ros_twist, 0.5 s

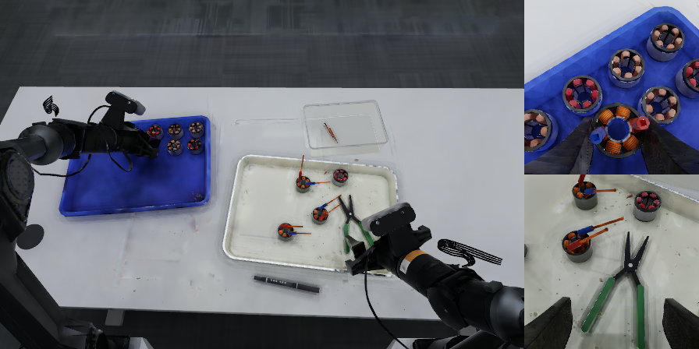R 218 -190 76, 65 29 -70, 42 -91 1, 67. L 460 288 61, 53 -32 -79, -51 -86 1, 34. Camera -7 -8 718, 49 3 -87, 1 -100 -3

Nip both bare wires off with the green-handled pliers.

right_twist: {linear: {x: -0.001, y: -0.001, z: -0.001}, angular: {x: 0.00, y: 0.00, z: 0.00}}
right_gripper: {position: 0.068}
left_twist: {linear: {x: -0.001, y: 0.004, z: -0.061}, angular: {x: 0.00, y: 0.00, z: 0.00}}
left_gripper: {position: 0.000}
